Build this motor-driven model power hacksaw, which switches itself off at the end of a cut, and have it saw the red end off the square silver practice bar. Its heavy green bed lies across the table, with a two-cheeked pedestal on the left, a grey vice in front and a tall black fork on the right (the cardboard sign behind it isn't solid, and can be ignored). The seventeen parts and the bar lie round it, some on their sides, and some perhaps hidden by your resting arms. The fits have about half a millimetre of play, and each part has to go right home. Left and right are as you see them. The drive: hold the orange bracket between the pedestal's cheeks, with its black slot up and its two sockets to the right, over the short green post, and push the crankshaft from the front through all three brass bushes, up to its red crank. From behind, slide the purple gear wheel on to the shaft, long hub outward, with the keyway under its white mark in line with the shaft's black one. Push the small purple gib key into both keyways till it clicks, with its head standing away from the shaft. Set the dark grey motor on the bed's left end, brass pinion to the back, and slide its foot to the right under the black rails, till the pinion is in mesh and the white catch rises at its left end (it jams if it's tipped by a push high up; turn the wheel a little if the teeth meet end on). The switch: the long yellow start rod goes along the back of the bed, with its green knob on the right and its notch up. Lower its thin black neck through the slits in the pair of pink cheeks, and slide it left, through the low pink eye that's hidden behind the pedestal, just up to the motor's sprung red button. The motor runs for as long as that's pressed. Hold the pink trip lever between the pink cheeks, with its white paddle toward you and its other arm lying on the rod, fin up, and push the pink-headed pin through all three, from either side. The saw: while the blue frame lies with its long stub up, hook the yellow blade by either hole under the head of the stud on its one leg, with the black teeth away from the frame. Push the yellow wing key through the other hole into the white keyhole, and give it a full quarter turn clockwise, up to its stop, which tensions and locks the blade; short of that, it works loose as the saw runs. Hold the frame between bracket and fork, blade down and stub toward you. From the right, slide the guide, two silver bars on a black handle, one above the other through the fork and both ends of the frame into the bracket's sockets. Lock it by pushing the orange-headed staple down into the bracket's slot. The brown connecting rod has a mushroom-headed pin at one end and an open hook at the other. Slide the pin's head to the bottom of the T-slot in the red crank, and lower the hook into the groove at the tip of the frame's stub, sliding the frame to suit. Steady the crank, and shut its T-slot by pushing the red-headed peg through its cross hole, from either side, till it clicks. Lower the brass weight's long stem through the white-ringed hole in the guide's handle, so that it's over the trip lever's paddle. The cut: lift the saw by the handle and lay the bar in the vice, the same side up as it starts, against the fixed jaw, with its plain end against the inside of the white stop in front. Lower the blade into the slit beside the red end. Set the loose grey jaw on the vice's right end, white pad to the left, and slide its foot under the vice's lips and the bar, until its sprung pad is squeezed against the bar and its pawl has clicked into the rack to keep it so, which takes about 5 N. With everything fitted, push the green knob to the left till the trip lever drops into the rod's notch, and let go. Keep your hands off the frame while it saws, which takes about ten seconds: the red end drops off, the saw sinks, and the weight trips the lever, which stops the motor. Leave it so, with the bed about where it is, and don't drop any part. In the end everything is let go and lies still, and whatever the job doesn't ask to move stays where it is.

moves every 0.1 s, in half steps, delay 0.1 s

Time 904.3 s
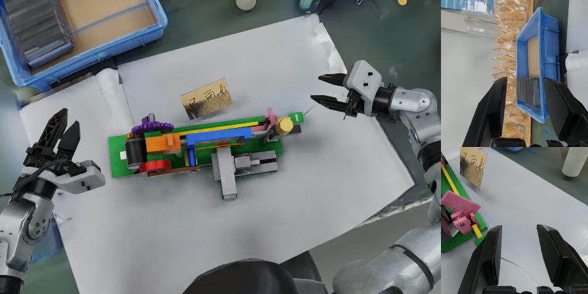C580 R539684313418545534541505591034e577642255 L435661292523526594511595471036e429630207

R507470533498496508500
R513490514
R510498501
hold
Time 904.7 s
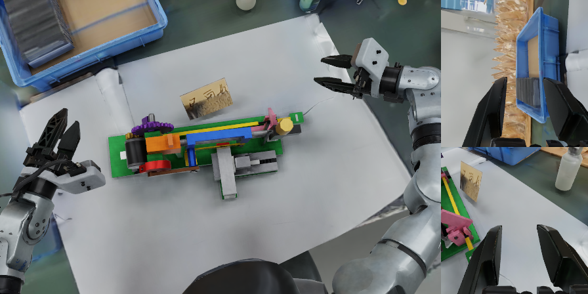C580 R540679319415542532538507592034e571644260 L435661292523526594511595471036e429630207

hold
hold
hold
hold
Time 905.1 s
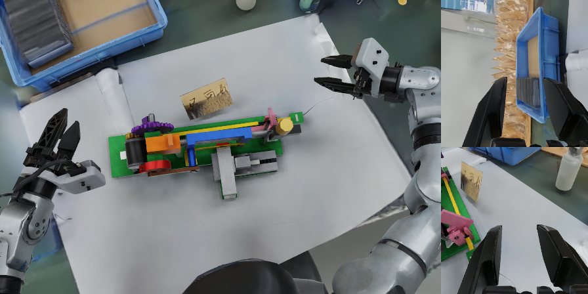C580 R540679318415542532538507592034e571644260 L435661292523526594511595471036e429630207

hold
hold
hold
hold
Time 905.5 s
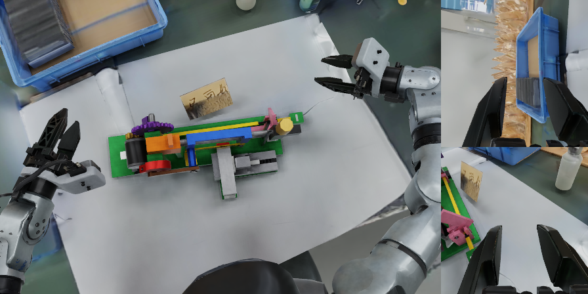C580 R540679318415542532538507592034e571644260 L435661292523526594511595471036e429630207

hold
hold
hold
hold
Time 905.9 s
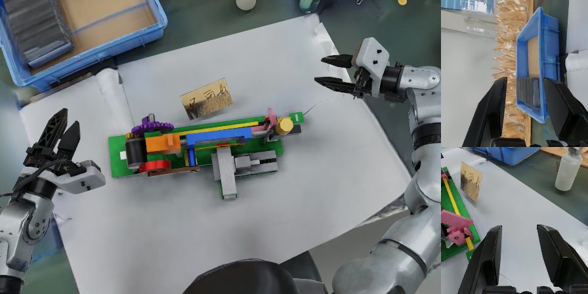C580 R540678319415542532538507592034e571644260 L435661292523526594511595471036e429630207

hold
hold
hold
hold
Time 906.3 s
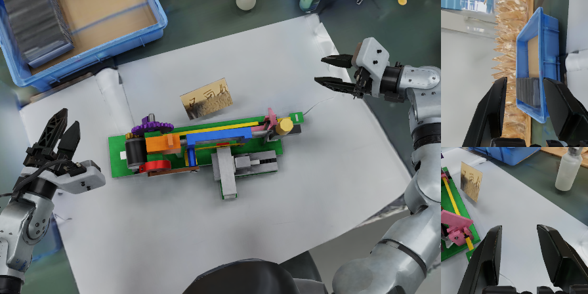C580 R540678319415542532538507592034e571644260 L435661292523526594511595471036e429630207

hold
hold
hold
hold
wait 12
done
